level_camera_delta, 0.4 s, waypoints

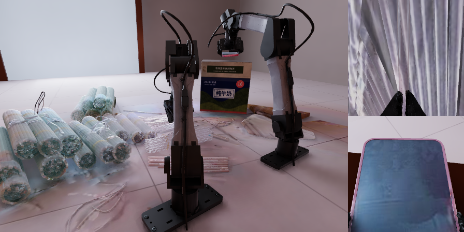R 297 58 1148, 18 58 80, 98 -8 -17, 80. L -14 355 916, -19 92 34, 43 39 -81, 6. Camera 383, 0 34 94, 100 0 0

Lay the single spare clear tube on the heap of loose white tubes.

R497522532503502507459 L490497510505495503494
